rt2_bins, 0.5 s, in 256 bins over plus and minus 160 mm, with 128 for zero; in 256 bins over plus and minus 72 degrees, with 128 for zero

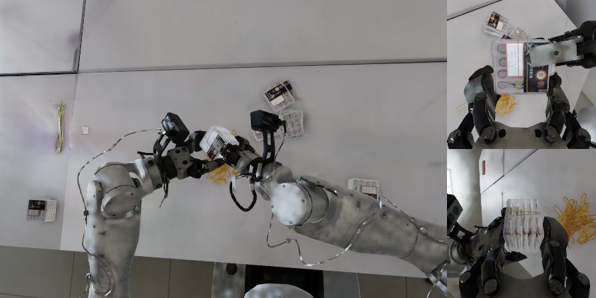R 411 154 207, 55 70 -45, 4 -57 -82, 53. L 397 183 192, 42 -77 -48, -68 -62 39, 76. Camera 302 27 916, 13 18 -98, 3 -98 -18

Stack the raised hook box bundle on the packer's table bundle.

0 128 128 128 128 128 128 44 128 128 128 128 128 128 180
